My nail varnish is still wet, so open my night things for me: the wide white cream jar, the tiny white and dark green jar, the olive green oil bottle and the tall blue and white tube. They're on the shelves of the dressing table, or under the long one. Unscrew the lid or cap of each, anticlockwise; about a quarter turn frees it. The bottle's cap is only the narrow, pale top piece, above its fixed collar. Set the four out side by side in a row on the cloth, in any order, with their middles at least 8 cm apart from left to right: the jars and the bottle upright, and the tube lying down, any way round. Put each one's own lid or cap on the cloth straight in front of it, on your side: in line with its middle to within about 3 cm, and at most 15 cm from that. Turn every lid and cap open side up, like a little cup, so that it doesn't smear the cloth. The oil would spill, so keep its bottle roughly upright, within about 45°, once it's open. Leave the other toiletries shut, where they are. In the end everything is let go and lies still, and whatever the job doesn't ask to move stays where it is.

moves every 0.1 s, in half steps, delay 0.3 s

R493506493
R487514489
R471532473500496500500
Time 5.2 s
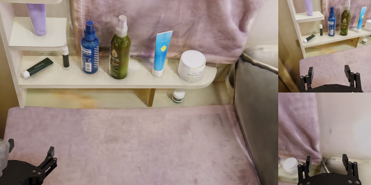C550 R593622401477527594597500524071e616648272 L463657342518527595598497482070e469626203

R460544464500494500500
R471538471
R471536471498496502500
R463540466e511500455
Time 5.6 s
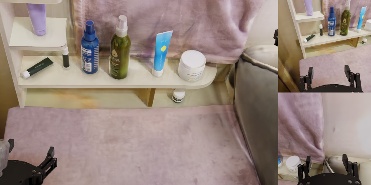C550 R588626397475526593597499526071e615649267 L463657342518527595598497482070e469626203

R458550463498496500500e513500451
R457558471498494498500
R458560479498494500500
R463560484
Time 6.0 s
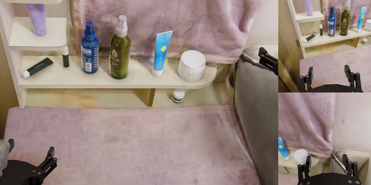C550 R581633391472526593596500528071e615650259 L463657342518527595598497482070e469626203

R466560496498498500500
R463564506500496500500e508498501
R465566508e511498507
R470564513498496498500
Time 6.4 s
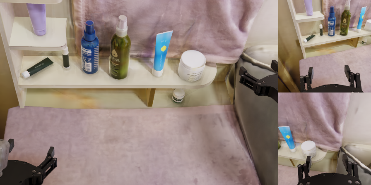C550 R574643389470525592595500531071e615649254 L463657342518527595598497482070e469626203

R466562516
R466560518500496500500
R464560518
R466562520500496500500
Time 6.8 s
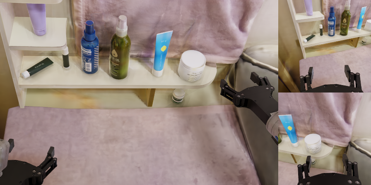C550 R567657391468526591594499534071e615650256 L463657342518527595598497482070e469626203

R464560518e501500532
R466560518500496500500e502498536
R468560519
R470556519498496500500
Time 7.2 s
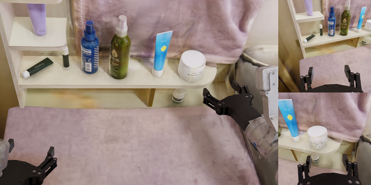C550 R561667394466525590594500535071e613650259 L463657342518527595598497482070e469626203

R477534512
R481526510
R479526510502498500500e503496526
R481528508e507496529
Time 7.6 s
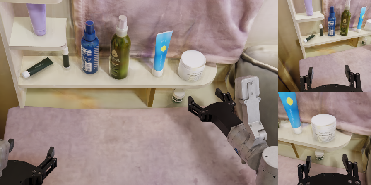C550 R555679398464526589593500538071e611650266 L463657342518527595598497482070e469626203

R491522509
R491518507
R489514507500498500500
R489512505
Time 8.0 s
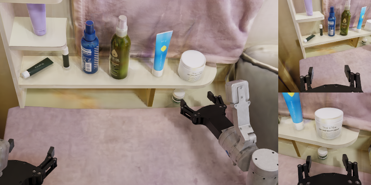C550 R552685399463525589592500539071e611649270 L463657342518527595598497482070e469626203

R491510505e508496519
R489512505e510496519
R495510506
R498506504
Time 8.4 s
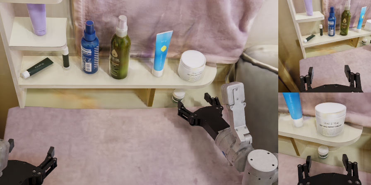C550 R550687400462525589592500539071e610649272 L463657342518527595598497482070e469626203

hold
hold
hold
hold
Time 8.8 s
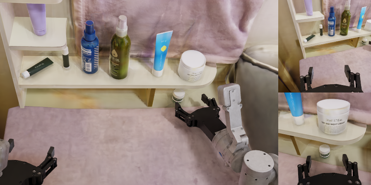C550 R550689401462526589592500539071e611648274 L463657342518527595598497482070e469626203

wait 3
R495504506500498500492
R493508511500498500492
R487512525500500500481
R480516534500500500485
R478512540500498500486
R478506540500498500493e482482554
